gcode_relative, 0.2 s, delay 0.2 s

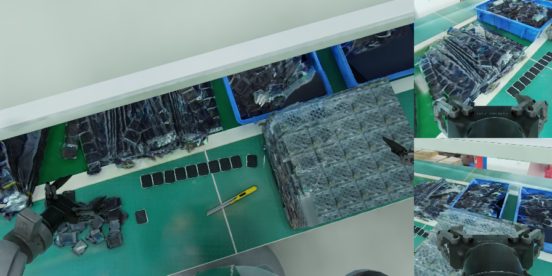R 304 -458 329, 75 30 -58, 39 -92 3, 102. L 348 264 153, 55 -48 -69, -68 -74 -3, 102. Camera 145 5 1157, 25 -5 -97, -21 -98 0

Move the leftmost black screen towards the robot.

T2 G91 G1 X0.2 Y-20.1 Z-12.9 A2.5 B3.1 C-6.2 S101.8
